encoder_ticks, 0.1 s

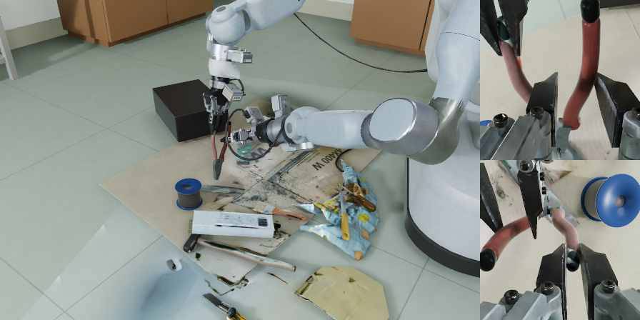R joints 7 86 -67 43 -11 21 -53, 593 77 186, 6 30 -95, 48 83 30, 11. L joints 44 -59 31 -81 -26 9 -21, 563 55 150, 83 -31 -46, -48 -82 -31, 26. Camera 197 1084 791, 25 -80 -55, -95 -30 0
2131,3030,1288,2535,1921,2288,1443,11,2550,1381,2396,1132,1752,2149,1806,26

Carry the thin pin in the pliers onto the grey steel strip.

2124,3039,1285,2513,1915,2299,1449,0,2552,1374,2394,1146,1759,2146,1791,24
